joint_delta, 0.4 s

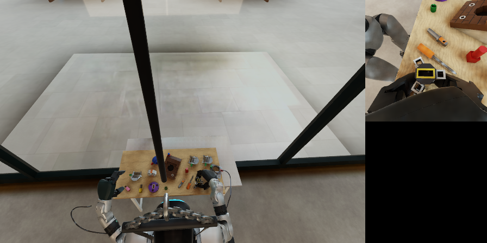R joints -7 -28 2 -13 -37 21 42, 281 -138 100, -14 69 -71, 98 20 0, 22, tips -26 64 124, -26 94 122, -58 39 53. L joints -1 22 45 -5 23 -40 -19, 267 257 226, 64 -55 -53, 55 -15 82, 82, tips 19 28 126, 21 122 127, 46 35 50. Camera -75 -17 1056, 66 -4 -75, -5 -100 1

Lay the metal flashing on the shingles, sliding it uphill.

R481486499384433663596478 L500500500500500500500505i500500500
